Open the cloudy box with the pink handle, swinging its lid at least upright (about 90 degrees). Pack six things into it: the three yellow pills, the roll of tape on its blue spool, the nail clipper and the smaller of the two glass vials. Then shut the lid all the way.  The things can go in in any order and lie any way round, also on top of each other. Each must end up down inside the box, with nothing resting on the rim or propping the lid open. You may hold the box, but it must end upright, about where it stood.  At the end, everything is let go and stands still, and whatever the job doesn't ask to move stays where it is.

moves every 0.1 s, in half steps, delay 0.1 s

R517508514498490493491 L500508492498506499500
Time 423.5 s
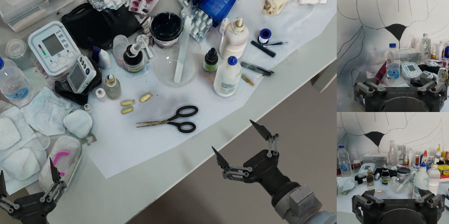C573 R533774321443527577581502559102e624719195 L424768302473524593596500528102e466747142

R533516527496480486491 L501516484496514501500
R549518543498476480483 L496524478493516502500
R552520548498474479487 L496524478491516501500
R550520553499472477482 L496522478492514500495
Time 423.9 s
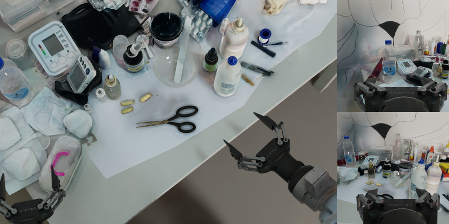C573 R539777326435535567571497570088e632718203 L424771299482527595598501518102e462744140

R549518557497472476488 L496522480494514500495
R548516561498474479482 L498524480494516500495
R545514564498474479487 L496524478491516501500
R542516566496474478481 L495522477493514502500
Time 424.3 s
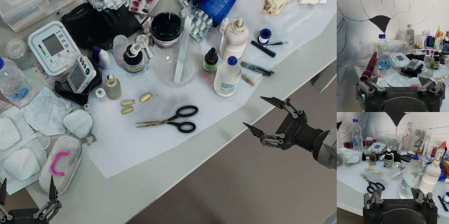C573 R549782338429549550552490585064e645716226 L424775295495533594600502505096e454739137

R539512569496474478487 L496522478494516500500
R537512570496474478490 L498524479492516500500
R536510572498474479495 L496524480493514502500
R534510571496474478500 L496522478494514500495
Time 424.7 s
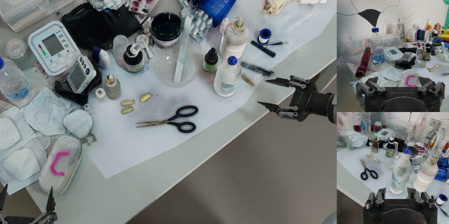C573 R556785350429562533531486594050e651710250 L425779291506537593600502493096e447734136

R532508571496474478500 L496524478492516500495
R530508572496472478500 L496522480494516500495
R530510572496472478500 L496522478494514500500
R531512575496474478500 L495524477494514500500
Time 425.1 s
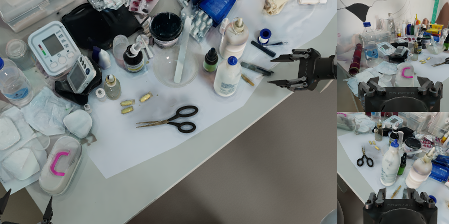C573 R560786363433573516509486599049e649695278 L425783287517541590598501481091e440730136

R532514573495474477500 L496522480494516500500
R538518573496472474500 L494524479493516502500
R539524571497472470500e391424627 L494520479493516502500
R531524568496474474500 L496520480494514500494
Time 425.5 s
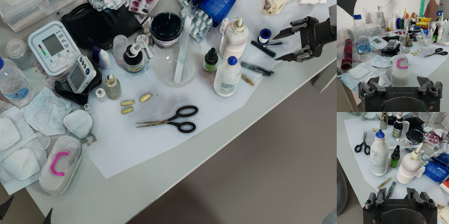C573 R565788377444583501487490599049e633671309 L425788282528545585595500468090e434727137

R521518574496474478500 L495518482494514500494
R514512548498484487500 L495512490496508501500
R510516541500488487500 L496504499
R509522538498484487500
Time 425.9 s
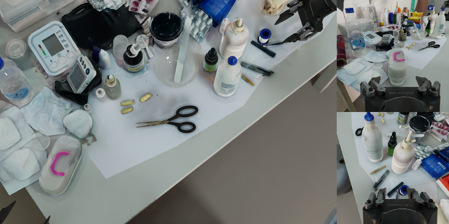C573 R569792387454588491473495596049e616669324 L425790280533548581593500463085e430725138

R501518544498484487500
R506512529499492491500
R502516515500494494500
R498522508499492496500
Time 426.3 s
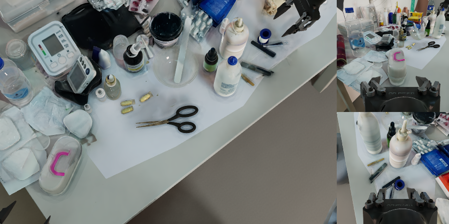C573 R569795393461591487465499594049e607673330 L425790280533548581593499463085e430725138

R494520506499492496500
R498516508499494496500
R496514505499494496500
R496514505499494496500
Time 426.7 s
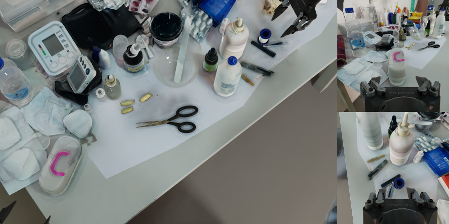C573 R568798393464592484460501592049e603676332 L425790280533548581593499463085e430725138

R496514505499494496500
R496512507e492520504
R497506503e502514501
hold
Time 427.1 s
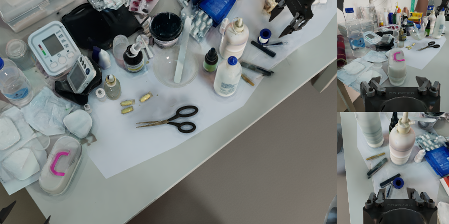C573 R567801394467593482457502590049e600678334 L425790280533548581593500463085e430726138

hold
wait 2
R497504503 L507514517514500494500
R492508504 L515526534529498488500
R489510503 L517542539530496484500
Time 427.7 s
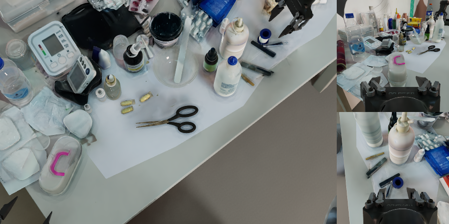C573 R567801395467593483458502591049e600679334 L426791283534540585593501462085e431729140

R487510502 L515540545530496484500
R489510501 L517536552518498491500
R492508500 L519534558506498495500
R492508500 L520522563505498497500
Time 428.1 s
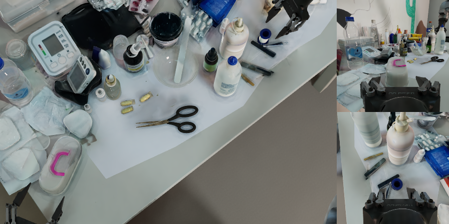C573 R566803395467593482458502591049e599681335 L431798294535521591593499464085e437743148

R488520498 L513516538
R482530497 L506508514
R485526493 L500506506
R490518497 L502504507
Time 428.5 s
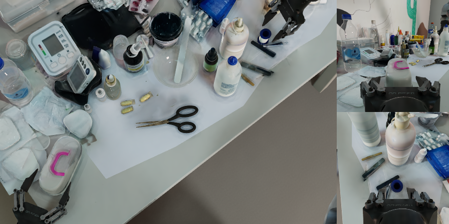C573 R564808394467593482458502591049e597683335 L434800301535519592593499464085e438749154

R494508500500498500460 L501504504500500500460
R496502501500498500460 L500502500500500500460
R496498501500498500462 L501502498500500500460
R496498499500500500472 L498502499500500500460
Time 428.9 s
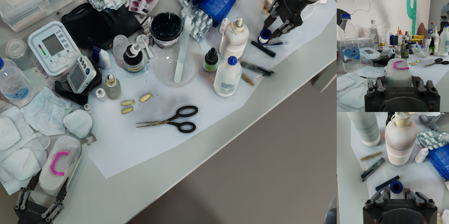C573 R563809394467593482457502590028e596684336 L434800302535519592593499464062e438749155

R496500501500500500472 L498502499500500500460
R498500499500500500472 L498502499500500500460
R505488504 L501502498
R510476509 L500500500
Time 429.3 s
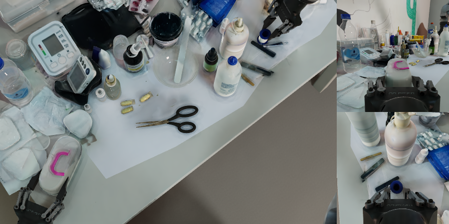C573 R563809394468593482457502590028e596684336 L434800301535519592593500464062e438749155

R513470512 L500500500
R513474512
R510480509
R508484509
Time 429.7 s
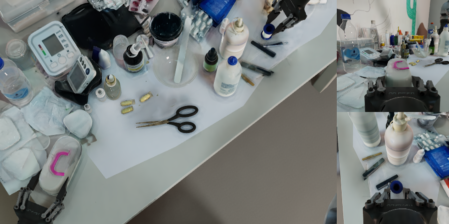C573 R565804396468593482457502590028e597682335 L434800301535519592593500464062e438749155

R508486509
R508486509
R506484506
R504484508
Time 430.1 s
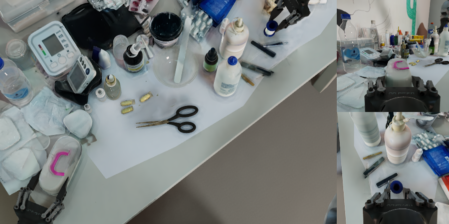C573 R566801397468593482457502590028e597681335 L434800301535519592593500464062e438749155

R503492505
hold
hold
hold
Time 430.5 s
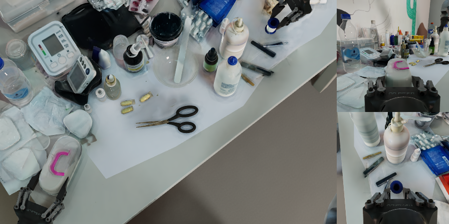C573 R567800397467593482457502590028e599680334 L434800302535519592593499464062e437749155

hold
R501486490499498502490 L498498499496500492490
R502472482 L498496499492500485490
R498472460499496502490 L498496499491502481490
R490480438 L496494499490502478490
R486484424497496501490 L496494501490500478490
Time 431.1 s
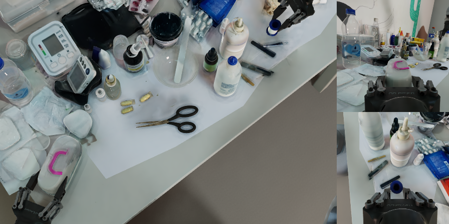C573 R567795391467593482455501590028e604674331 L433799302538519591592484465062e436749156

R482484423495494503490 L496496501492500479490
R482484425497494503490 L495496503492502479490
R483486428 L495496503490502478490
R479486426497496503490 L493496502490500478490
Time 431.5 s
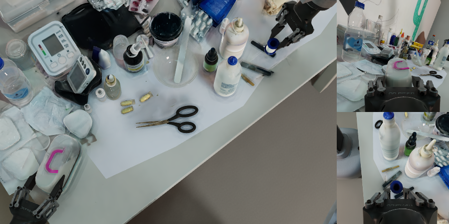C573 R564793378467592480453502588028e612667326 L432798302541519589589468466062e435749157

R475486425497494503490e541488469 L496496501491500476490
R476488430497496503490e541492469 L493496502492500479490
R468486429497496503490 L493496502492502479490
R467488431499494502490 L493496502491502476490
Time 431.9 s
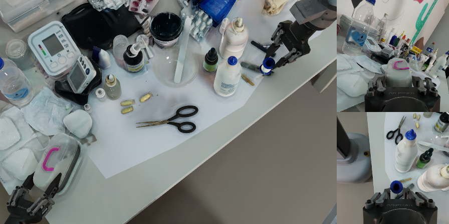C573 R559790362466591477450503587028e620663320 L431796302544517588581449469062e433750159

R467490431499494504490 L493496502491500476490
R465490432497496503490 L493496502492500479490
R462492434497496501490 L492498504492500479490
R461490437499494502490 L492498504491500476490
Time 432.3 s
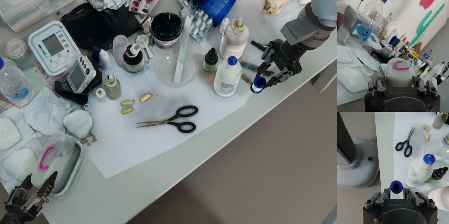C573 R553788351465590475448503585028e624662316 L430796303547516587572436473062e432751162

R456492438499494504490 L492498504491500476490
R453494441497494503490 L492498504492500479490
R453494443497494501490 L491498503492500479490
R447494448 L491498503493500477490
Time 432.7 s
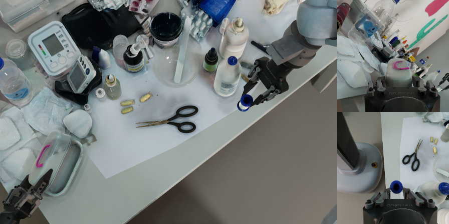C573 R544787340465590473445503583028e624661316 L428795303549513586560423478062e430751164

R443494449499494502490 L491498503493500477490e471488512
R443494449497494503490 L492498504493500477490e465484510
R441498454497494501490 L491500503490502478490
R440500458497494501490 L490498505491500476490
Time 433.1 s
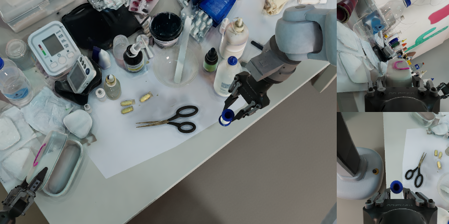C573 R531786329464589471442503582028e619659319 L426795304552510585543411484062e425750167

R439498460499494502490e467504525 L490498505492500479490
R437500466499494502490e462506528 L490500505492500479490e464480514
R431500466497494501490 L490500505493500477490e456476513
R436502471497494501490 L491502503492500479490
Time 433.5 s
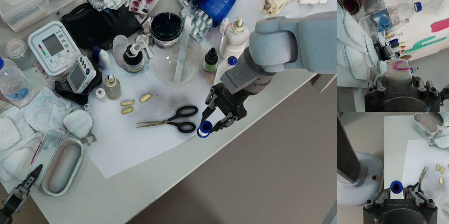C573 R518785323464588469440503580028e611660325 L424796305553506585527404490062e422749170

R435502473499494502490 L492500504493500477490
R433502479499496502490 L490500505493500477490e474486517
R433502479499494502490 L490500505492500479490e454470519
R433504485 L489502503491500481490
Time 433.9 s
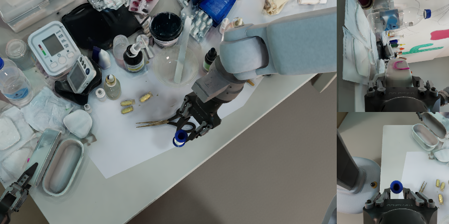C573 R504785318463587467437503577028e599660331 L423796305554502584510401496062e416745173

R431504487500496500490 L491502503490500478490
R431504487499494502490 L492504504491500476490e448460532
R430504489 L491504503492500479490
R430504491499496502490 L491506503492500479490
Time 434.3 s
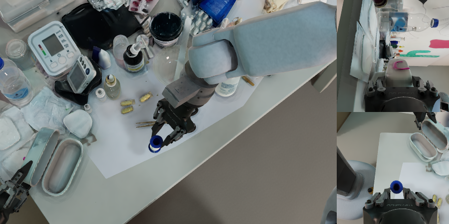C573 R490786315463586465435503576028e586662335 L422797306553499585492400503062e406738179

R430504491499494502490 L491504503492502479490e451458550
R431504493499496502490 L493502502495502490490e463466537
R429504492499496502490 L494502500
R431506493499496502490
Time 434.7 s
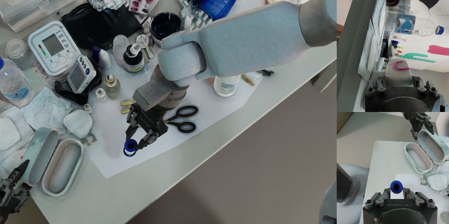C573 R477786313463585463433503574028e575664337 L421797306554497584483402507062e400733185

R429504492499496502490 L497496501
R429504492497496501490 L497496501e485484514
R429504492499494502490 L497498501e482480517
R430506491
